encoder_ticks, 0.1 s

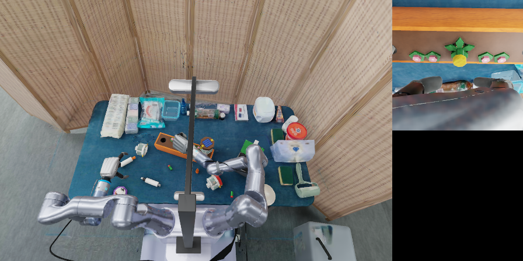R joints 70 -96 23 -94 -36 45 -116, 455 41 145, 52 -17 -84, 30 95 -1, 47, tips -14 93 126, -23 137 135, -28 82 85, -45 82 78, -63 85 73. L joints -2 -61 2 -107 90 85 4, 287 335 177, 35 -60 -72, 93 12 36, 103, tips 0 65 143, 9 159 147, 16 84 79, 34 89 74, 51 88 66. Camera -188 -7 1331, 52 -1 -85, 2 -100 3
2844,956,2308,978,1635,2563,728,47,-14,93,126,-23,137,135,-28,82,85,-45,82,78,-63,85,73,2029,1351,2074,828,3074,3016,2096,103,0,65,143,9,159,147,16,84,79,34,89,74,51,88,66

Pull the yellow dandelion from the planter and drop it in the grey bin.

2844,949,2308,980,1640,2562,731,45,-14,93,126,-23,137,135,-28,82,85,-45,82,78,-63,85,73,2029,1351,2074,828,3074,3016,2096,102,0,65,143,9,159,147,16,84,79,34,89,74,51,88,66
